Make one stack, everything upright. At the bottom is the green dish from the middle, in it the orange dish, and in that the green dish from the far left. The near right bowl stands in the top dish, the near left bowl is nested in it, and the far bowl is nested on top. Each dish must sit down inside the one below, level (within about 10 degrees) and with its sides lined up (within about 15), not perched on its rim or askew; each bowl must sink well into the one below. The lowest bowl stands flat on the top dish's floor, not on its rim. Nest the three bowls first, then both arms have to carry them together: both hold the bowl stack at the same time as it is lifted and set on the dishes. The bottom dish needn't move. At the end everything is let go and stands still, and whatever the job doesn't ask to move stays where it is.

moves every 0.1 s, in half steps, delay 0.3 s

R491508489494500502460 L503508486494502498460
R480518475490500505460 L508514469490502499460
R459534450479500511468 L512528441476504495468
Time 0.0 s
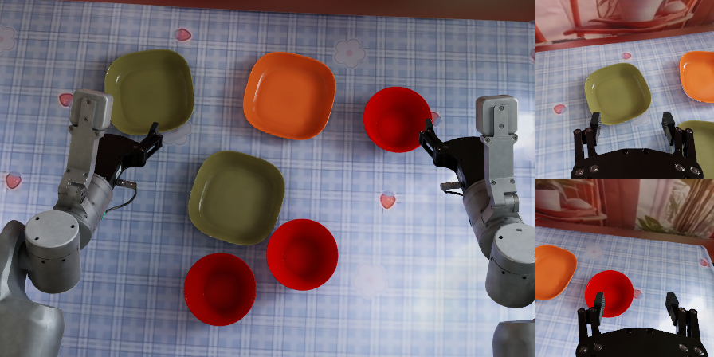C577 R567743324494557582600498508070e574705191 L453749326518561578598499478069e424705198

R444548431465500518486 L519540417463508492487
R437550426457500521495 L517540411457510493500
R435548426453500523500 L516542409451510493500
R438544430453502523500 L517538415449510491500
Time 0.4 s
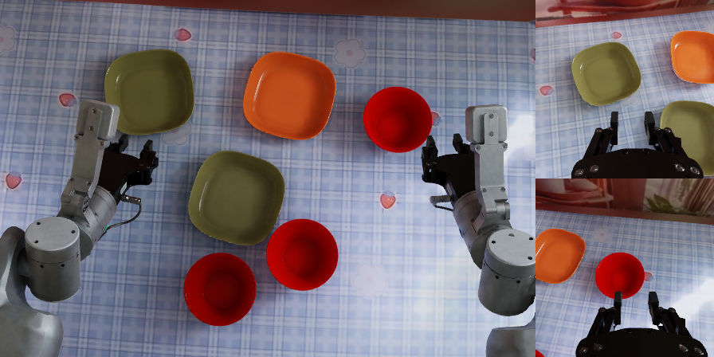C577 R562748317491567574600505508029e571706190 L456753317522570568597493476028e424705196

R442544433453502523500 L517532421451510491500
R440548432451502523500e607488544 L515536421451510493500
R440566409439498524500e620482555 L514552399444516495500e367440588
R431582392431498526500e586486555 L515564385438516496500e395446587
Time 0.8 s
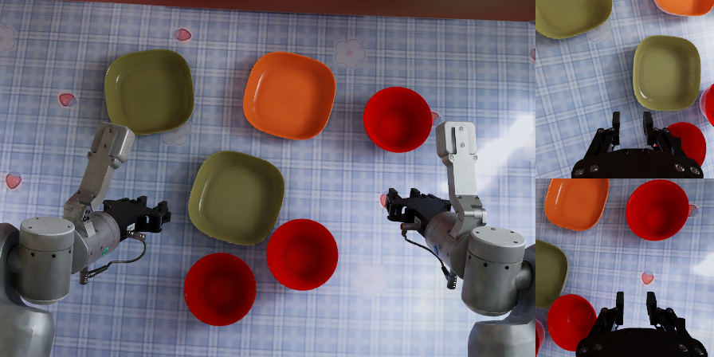C577 R549758301478585548597523503026e566707192 L462762298532587538594476474026e421704198

R427594384429496524500e555490555 L511572381438516498500e427456583
R442584403441496518500e537494548 L503562416456512501500e460472563
R462566438461498510500e526494538 L496542468482506503500
R491530485488500501500 L506516494
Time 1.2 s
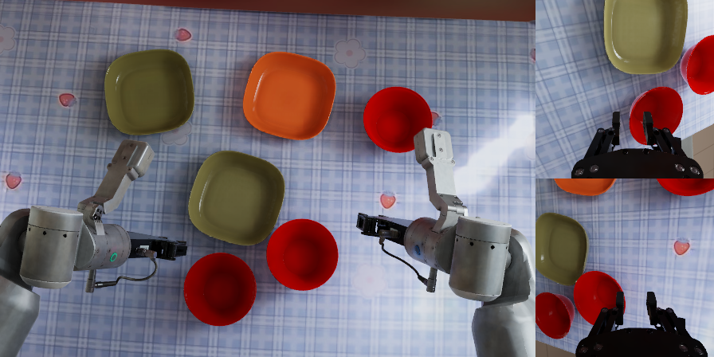C577 R538767291466590527593537495026e577705197 L468770281541591506589461477026e405698209

R500506500 L504506498e496496508
Le494494506
hold
hold
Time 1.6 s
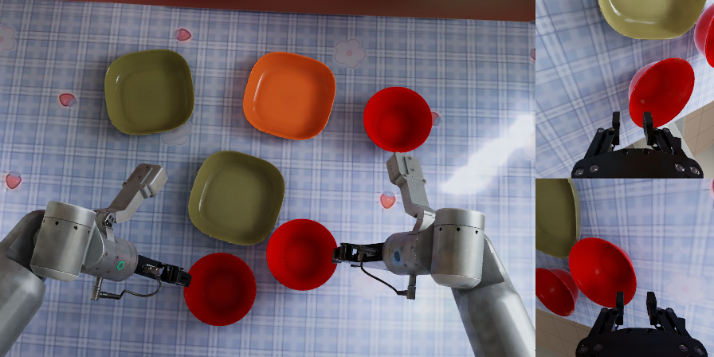C577 R531777281459591506590541487026e582705204 L469777274541591491589458480026e402695216

hold
R496512502 L502512500
R492522504 L506522500
R488530503e526492524 L512528497
R484532503e530488530 L516528497e494492530
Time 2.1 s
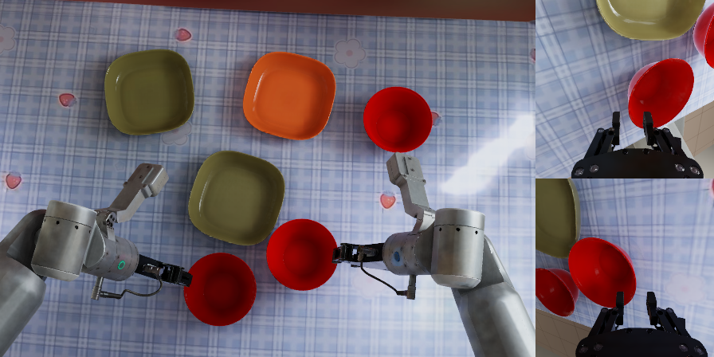C577 R531777281460591506590541487026e582705204 L469777274541591491589458479026e401695217

R496528500 L514524497e488486535
R494520502 L502520500
R494514502e517492519 L504512500
R494508500e521490521 L506508498
